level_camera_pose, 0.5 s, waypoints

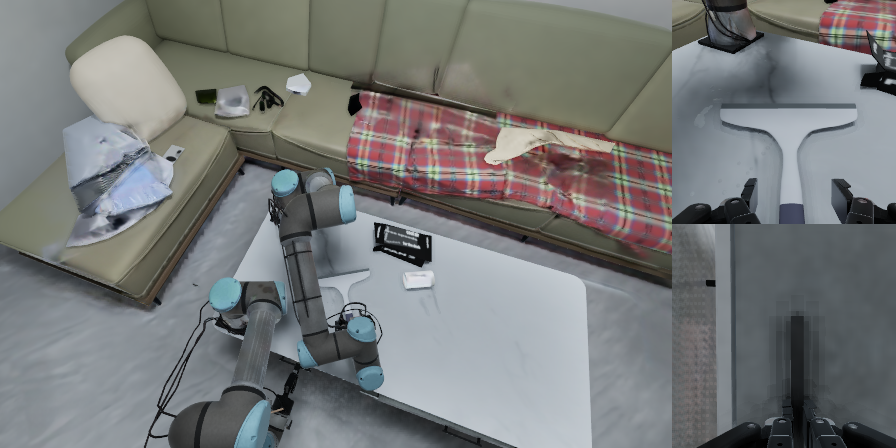R -156 1396 119, 34 2 94, 1 -100 2, 11. L 55 1178 278, -13 67 73, 98 0 18, 64. Camera 1453, 0 87 49, 100 0 0
R461849280534502594501400502011 L514795320487567573598500518064

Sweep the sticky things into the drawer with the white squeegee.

R461849280534502594501400502000 L514793319487568572598500518064
